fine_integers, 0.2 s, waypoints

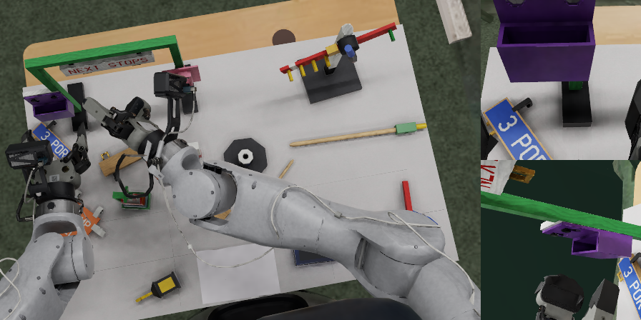R 533 206 190, 78 59 -18, 11 -41 -90, 115. L 517 316 116, 97 -2 -26, -1 -100 1, 82. Camera 225 27 1186, 17 -3 -99, -17 -98 0
53309,20644,19023,-17925,4719,-9537,11480,51721,31559,11584,24793,-107,19047,8216

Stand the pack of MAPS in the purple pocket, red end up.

53306,20630,19017,-17927,4714,-9545,11494,51210,32167,11858,24873,-122,19124,8220
